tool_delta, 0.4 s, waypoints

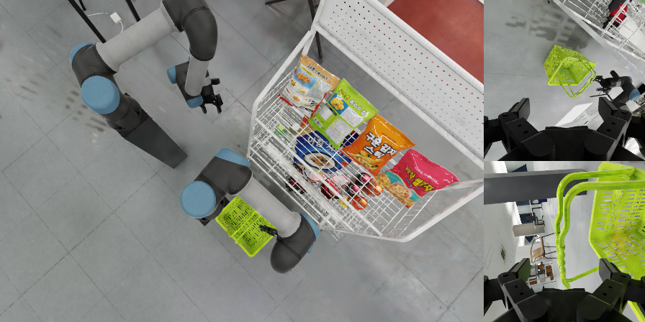R 111 1700 -98, -91 23 34, 17 97 -18, 85. L -158 1451 518, 21 67 -71, 88 -44 -16, 85. Camera 2031, 0 99 17, 100 0 0

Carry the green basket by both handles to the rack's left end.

R500500500500500500500 L535515682504505532500
